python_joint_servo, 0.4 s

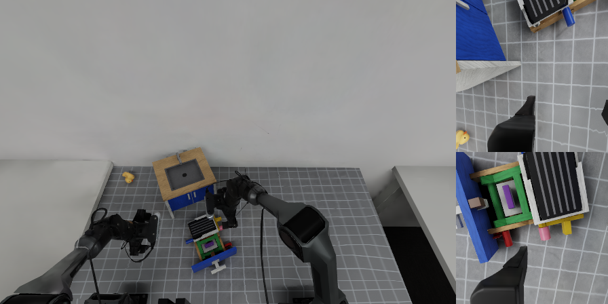R joints 38 116 -82 12 50 -69, 311 -8 110, 0 21 -98, 99 16 3, 99. L joints 0 74 -29 -20 36 105, 223 251 134, 27 -19 -94, -96 4 -28, 74. Camera -78 -27 965, 63 1 -78, 1 -100 0
right.servo_j([0.669, 2.030, -1.428, 0.217, 0.877, -1.206])
right.gripper.move(0.099)
left.servo_j([-0.008, 1.289, -0.503, -0.350, 0.623, 1.838])
left.gripper.move(0.074)

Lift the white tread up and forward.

right.servo_j([0.774, 2.169, -1.612, 0.268, 0.951, -1.342])
right.gripper.move(0.100)
left.servo_j([0.164, 1.335, -0.521, -0.518, 0.558, 1.924])
